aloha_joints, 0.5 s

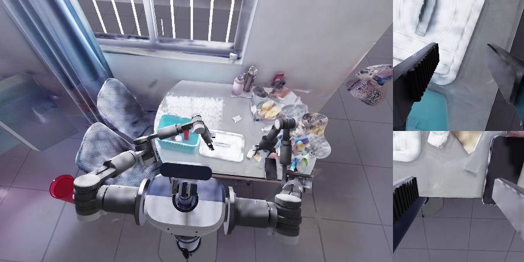R joints -58 63 88 -102 35 135 11, 449 -419 156, -5 2 -100, 0 -100 -2, 75. L joints -139 -109 157 -69 -43 85 2, 486 -103 153, 3 -32 -95, -97 -24 6, 50. Camera -194 -41 1428, 52 3 -85, 9 -100 2
[-2.428, -1.899, 2.743, -1.201, -0.753, 1.481, 0.040, 0.67, -1.013, 1.095, 1.542, -1.783, 0.604, 2.350, 0.187, 1.00]

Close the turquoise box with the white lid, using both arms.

[-2.373, -1.912, 2.820, -0.992, -0.822, 1.239, 0.427, 0.66, -1.018, 1.091, 1.546, -1.788, 0.608, 2.353, 0.187, 1.00]
